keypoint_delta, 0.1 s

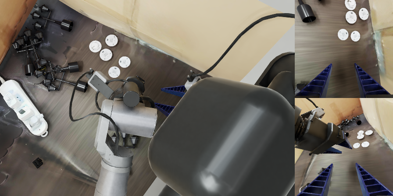R 34 997 179, -88 36 31, 45 39 80, 53. L -58 1045 211, -8 89 44, 59 -31 74, 53. Camera 1121, 0 98 17, 100 0 0

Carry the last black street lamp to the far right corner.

R500500500498498496502502504 L496500479521501497503502501
